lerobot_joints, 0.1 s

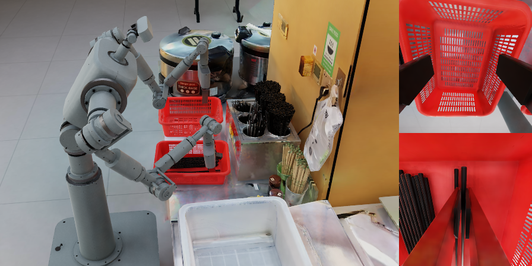R joints 160 -105 -115 -73 4 102 39, 438 -6 33, 13 10 -99, -13 -99 -11, 5. L joints -151 -89 101 -114 -10 140 -17, 456 412 197, 0 -1 -100, 0 -100 1, 88. Camera 168 -1551 1320, 11 82 -56, 99 -13 0
{"right_j1.pos": 159.8, "right_j2.pos": -105.0, "right_j3.pos": -115.5, "right_j4.pos": -73.1, "right_j5.pos": 4.5, "right_j6.pos": 101.9, "right_j7.pos": 38.8, "right_grip.pos": 6, "left_j1.pos": -151.5, "left_j2.pos": -89.4, "left_j3.pos": 101.5, "left_j4.pos": -114.1, "left_j5.pos": -9.7, "left_j6.pos": 140.3, "left_j7.pos": -17.3, "left_grip.pos": 100}

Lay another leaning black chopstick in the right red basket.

{"right_j1.pos": 159.4, "right_j2.pos": -105.4, "right_j3.pos": -115.4, "right_j4.pos": -73.1, "right_j5.pos": 3.2, "right_j6.pos": 101.5, "right_j7.pos": 38.4, "right_grip.pos": 1, "left_j1.pos": -151.5, "left_j2.pos": -89.4, "left_j3.pos": 101.5, "left_j4.pos": -114.1, "left_j5.pos": -9.7, "left_j6.pos": 140.3, "left_j7.pos": -17.3, "left_grip.pos": 100}
